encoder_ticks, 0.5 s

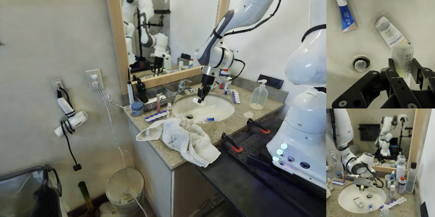R joints -28 28 17 -132 17 155 -46, 507 -54 33, 1 25 -97, -30 92 24, 28. Camera -99 616 512, 72 -46 -52, -55 -84 -1
1730,2363,2245,550,2240,3813,1521,28

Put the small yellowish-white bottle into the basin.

1731,2550,2221,654,2228,3906,1466,0
